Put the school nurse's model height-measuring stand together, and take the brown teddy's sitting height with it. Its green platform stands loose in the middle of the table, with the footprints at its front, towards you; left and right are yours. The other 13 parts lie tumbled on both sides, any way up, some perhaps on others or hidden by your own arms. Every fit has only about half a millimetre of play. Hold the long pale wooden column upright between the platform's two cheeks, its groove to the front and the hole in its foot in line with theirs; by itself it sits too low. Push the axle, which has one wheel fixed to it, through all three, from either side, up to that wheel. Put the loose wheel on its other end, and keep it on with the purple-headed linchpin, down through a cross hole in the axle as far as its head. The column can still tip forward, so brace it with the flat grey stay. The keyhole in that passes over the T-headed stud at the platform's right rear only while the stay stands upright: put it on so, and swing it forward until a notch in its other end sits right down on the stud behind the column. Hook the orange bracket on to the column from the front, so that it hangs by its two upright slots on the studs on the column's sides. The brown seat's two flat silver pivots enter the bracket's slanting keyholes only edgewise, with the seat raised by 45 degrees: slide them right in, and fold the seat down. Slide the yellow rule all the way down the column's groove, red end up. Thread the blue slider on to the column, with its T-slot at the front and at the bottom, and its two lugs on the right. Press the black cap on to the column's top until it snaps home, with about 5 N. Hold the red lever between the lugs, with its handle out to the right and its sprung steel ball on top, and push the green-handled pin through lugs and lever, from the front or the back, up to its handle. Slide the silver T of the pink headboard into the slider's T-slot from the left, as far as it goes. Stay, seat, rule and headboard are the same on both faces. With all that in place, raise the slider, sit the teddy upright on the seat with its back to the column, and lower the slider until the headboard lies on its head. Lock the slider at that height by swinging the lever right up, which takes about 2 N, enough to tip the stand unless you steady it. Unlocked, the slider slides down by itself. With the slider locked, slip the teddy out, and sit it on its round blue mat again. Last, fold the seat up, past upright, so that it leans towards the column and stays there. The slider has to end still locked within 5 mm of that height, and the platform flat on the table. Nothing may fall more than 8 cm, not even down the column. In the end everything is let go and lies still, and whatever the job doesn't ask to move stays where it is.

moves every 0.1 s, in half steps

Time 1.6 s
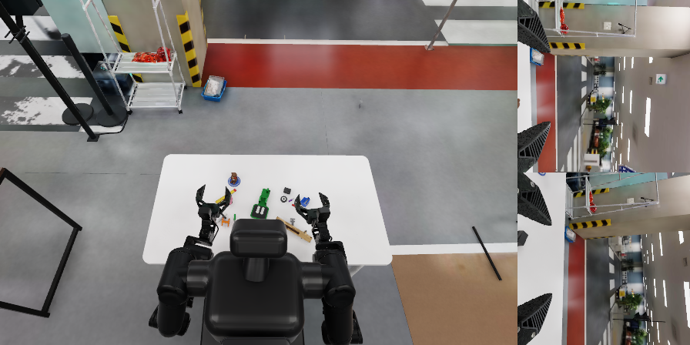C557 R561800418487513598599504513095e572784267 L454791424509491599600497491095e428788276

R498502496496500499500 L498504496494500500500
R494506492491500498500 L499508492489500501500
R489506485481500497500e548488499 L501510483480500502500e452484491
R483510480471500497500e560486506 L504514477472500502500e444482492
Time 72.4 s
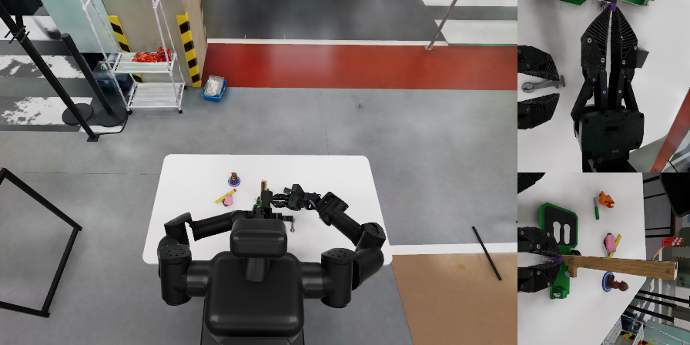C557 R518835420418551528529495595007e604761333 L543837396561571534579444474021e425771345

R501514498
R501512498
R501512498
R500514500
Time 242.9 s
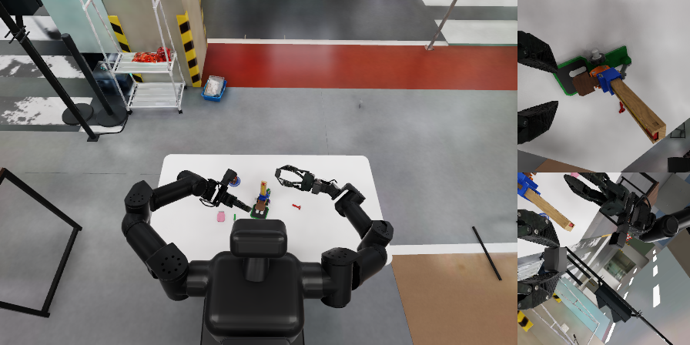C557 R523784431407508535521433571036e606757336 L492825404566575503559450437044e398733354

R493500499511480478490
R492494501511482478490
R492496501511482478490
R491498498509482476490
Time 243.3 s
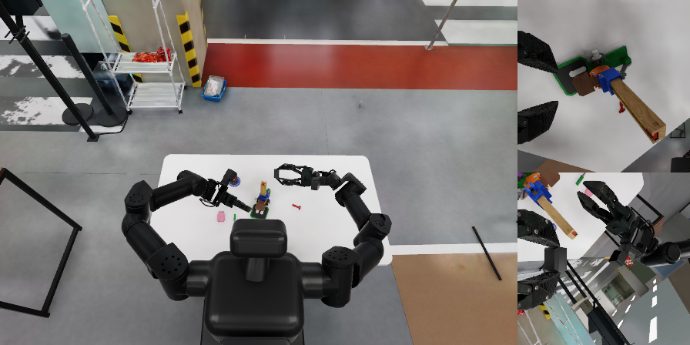C557 R521784430405522523499426568036e603754341 L492825404566575503559450437044e398733354

R491500498511484475490
R490496497511484475490
R488496495509482474490
R488498495509484474490
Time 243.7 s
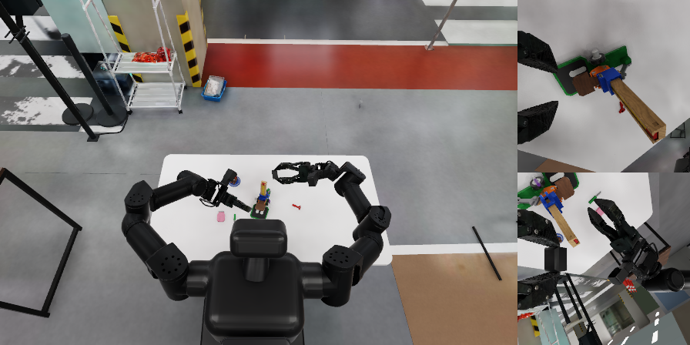C557 R520785429409539514477424561036e602749346 L492825404566575503559450437044e398733354

R488498498512486473490
R490498494510484472490
R491496495510486472490
R488496495510488472490
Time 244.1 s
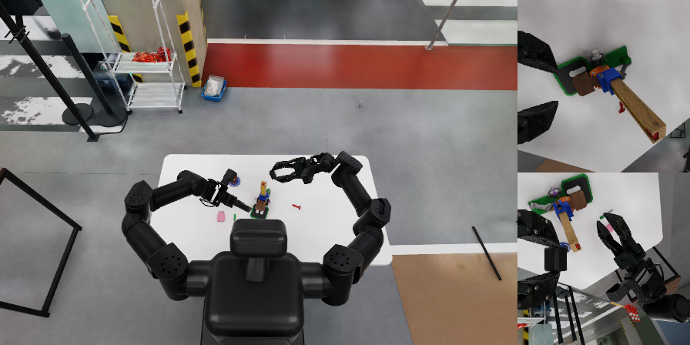C557 R518785428417555508456427552036e602743350 L492825404566575503559450437044e398733354

R490498494510488472490
R492498494509488471490
R492500494509490471490
R487498494510490472490
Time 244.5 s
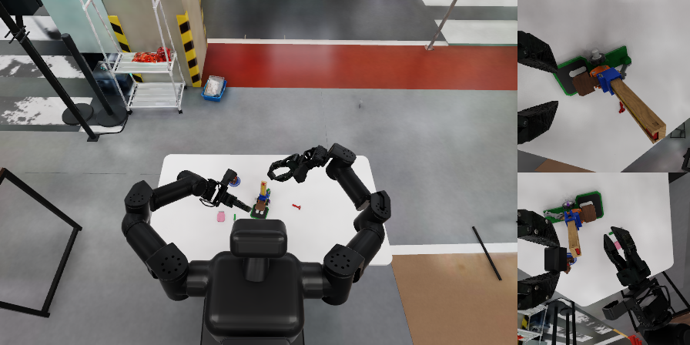C557 R517785427428569507440434545036e601739352 L492825404566575503559450437044e398733354

R488500493509490471490
R488498493510490469490
R488498493510492469490
R486498491509492471490e484492513
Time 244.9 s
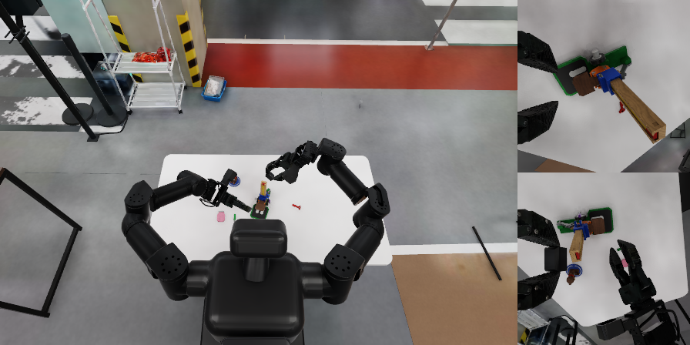C557 R515786426448585509422448536036e599735355 L492825404566575503559450437044e398733354

R486498491509492471490e480494515
R484496494510494472490
R485496496512496471490
R486498491510496469490
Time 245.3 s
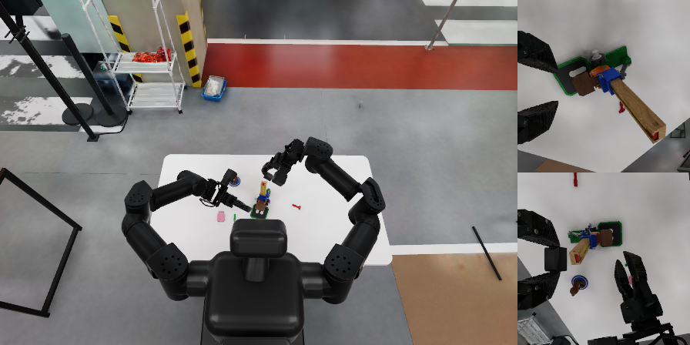C557 R514786425467593514412464531036e595733358 L492825404566575503559450437044e398733354

R485498490510498469490
R486500491510498469490
R485500490510498469490
R488500493510500469490
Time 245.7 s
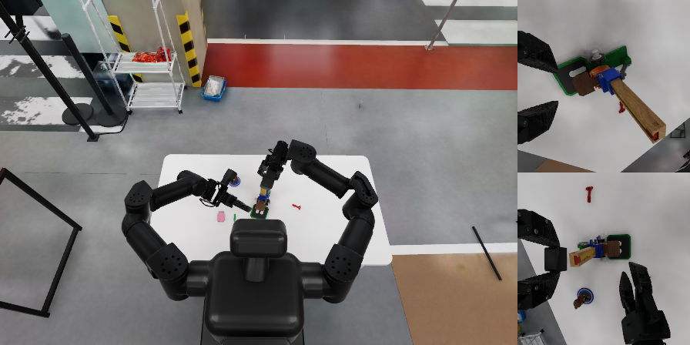C557 R512785424489597521406482529036e589730362 L492825404566575503559450437044e398733354

R486500491509500471490
R486502491509500471490
R488510493507500480490
R490516494503500487490e483472511
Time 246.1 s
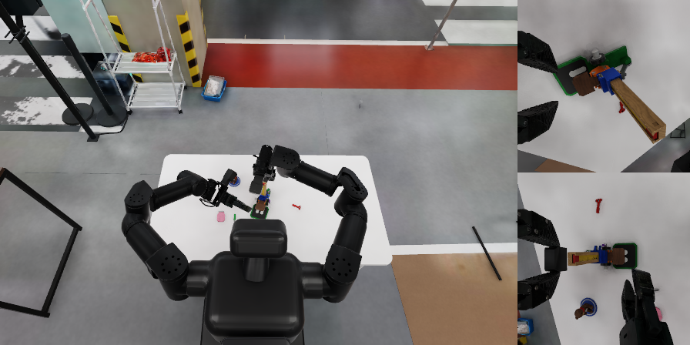C557 R510786423505596527404497529036e582729365 L492825404566575503559450437044e398733354

R500518497502502491490e491468508
R503514500502500494490
R501516498
R500516500
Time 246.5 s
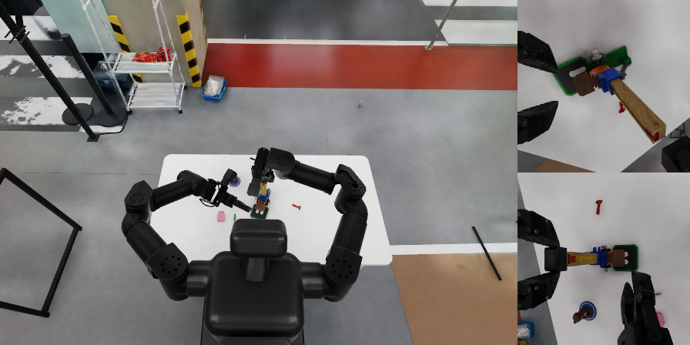C557 R510789423508596528404499530036e581725366 L492825404566575503559450437044e398733354

R503514500
R503510500e500484503
R503506500e500482503
R506500502
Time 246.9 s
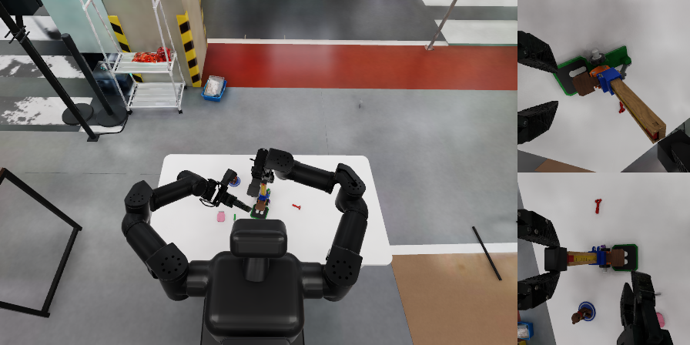C557 R509790423508596528404499529036e581724367 L492825404566575503559450437044e398733354

R504502498
R503502497
hold
hold
hold
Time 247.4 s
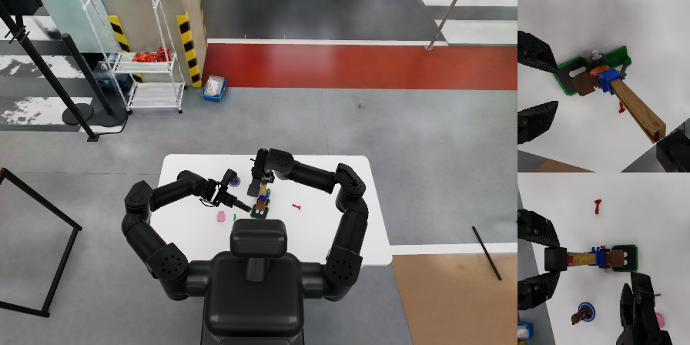C557 R510790423508596527404499530036e581724366 L492825404566575503559450437044e398733354

hold
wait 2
R500506503
R500512503
R502516501498500499490
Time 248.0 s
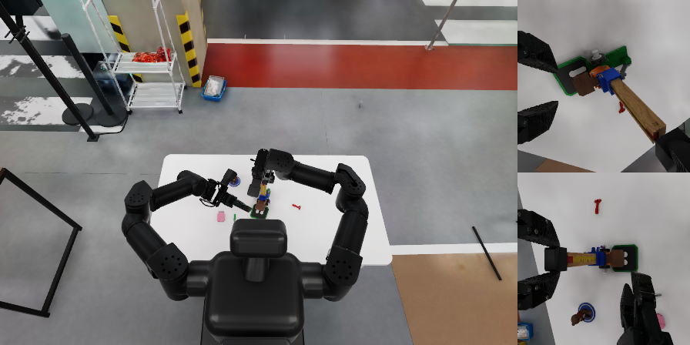C557 R510791423508596527405499530036e581724366 L492825404566575503559450437044e398733354

R500512500
R497506500e496492502
R496502499e497490503
hold
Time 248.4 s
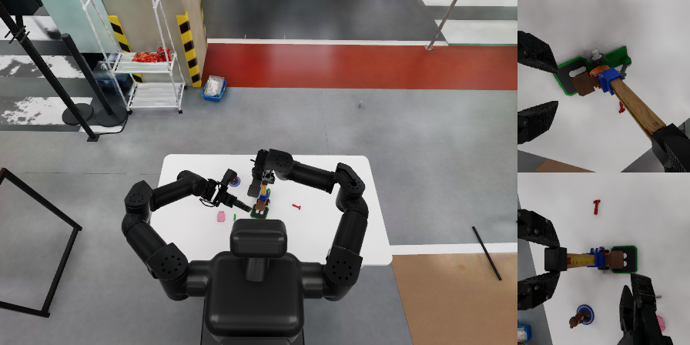C557 R510792423509596527405500530036e581723367 L492825404566575503559450437044e398733354

R496500499
R496500499
hold
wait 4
R497500500
